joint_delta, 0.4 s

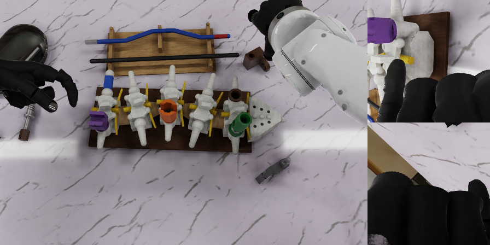R joints -44 -55 22 -81 -65 16 34, 569 -177 84, 6 -6 -100, -100 1 -7, 50, tips -31 -106 212, -18 -171 208, -24 -125 103, -9 -127 94, 10 -120 89. L joints 57 -46 -55 -58 -8 -11 -68, 406 239 112, -59 -80 -10, 50 -27 -82, 43, tips -14 132 200, -7 180 194, -15 136 94, 0 135 82, 16 127 79. Camera 151 -2 700, 35 2 -93, 0 -100 -2

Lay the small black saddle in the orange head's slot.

R512437550688553511476504t500500500i500500500 L500500500500500500500502t500500500i500500500
